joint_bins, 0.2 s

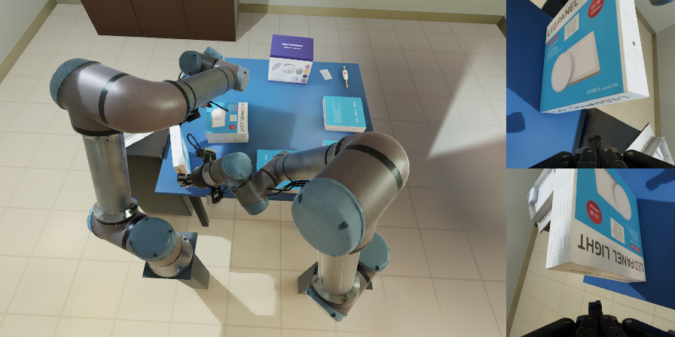R joints 137 -72 129 -186 -69 227, 222 275 124, 13 67 -73, 20 -74 -64, 0. L joints 69 -65 94 -77 -73 -49, 483 345 124, -46 51 -73, -20 74 64, 0. Camera -189 28 986, 49 1 -87, 5 -100 2

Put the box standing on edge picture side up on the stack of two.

127 132 127 126 129 127 1 127 127 132 125 127 127 0
